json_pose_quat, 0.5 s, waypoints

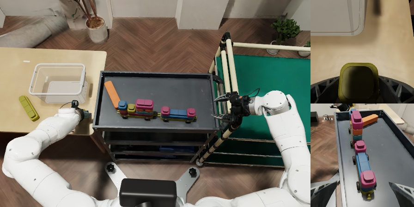R 459 -284 295, 19 77 -61, 98 -20 4, 67. L 519 414 17, 50 4 -86, 7 -100 0, 42. Camera 8 -3 1199, 45 0 -89, 4 -100 3
{"right": {"position": [0.459, -0.284, 0.295], "rotation": [0.263, -0.691, -0.573, -0.354], "gripper": 0.067}, "left": {"position": [0.519, 0.414, 0.017], "rotation": [0.010, -0.965, -0.036, -0.260], "gripper": 0.042}}

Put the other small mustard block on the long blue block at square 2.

{"right": {"gripper": 0.068}, "left": {"position": [0.515, 0.405, 0.076], "rotation": [-0.014, -0.965, 0.012, -0.261], "gripper": 0.000}}
